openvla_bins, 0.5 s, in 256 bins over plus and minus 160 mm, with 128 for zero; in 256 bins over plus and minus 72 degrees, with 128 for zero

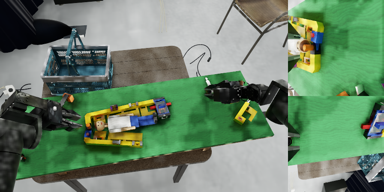R 268 -17 920, -54 -4 84, -8 -99 -9, 16. L -239 92 791, 62 29 73, -25 -81 54, 27. Camera 937, 0 -55 -84

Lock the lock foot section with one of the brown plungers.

47 127 100 105 131 134 0 128 128 128 128 128 128 68
